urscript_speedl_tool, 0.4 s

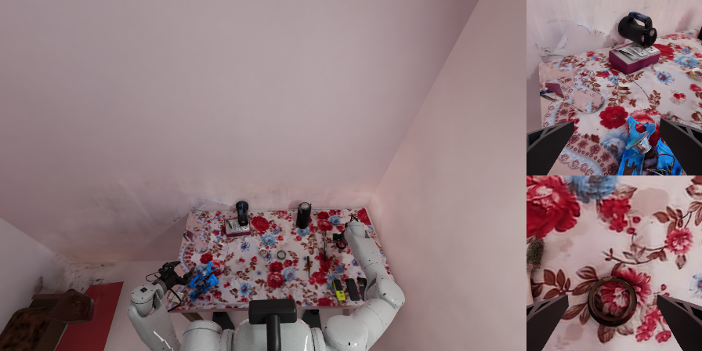R 446 1249 631, 5 94 34, 99 -1 -13, 81. L -391 1118 440, 33 57 75, 92 -2 -39, 90. Camera 1300, -1 73 68, 100 1 0

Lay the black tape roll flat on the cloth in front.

speedl(in_tool([-0.025, 0.000, 0.071, 0.00, 0.00, 0.00]), a=5) # right
rq_move(24) # right
speedl(in_tool([0.000, 0.000, 0.000, 0.00, 0.00, 0.00]), a=5) # left
rq_move(0) # left
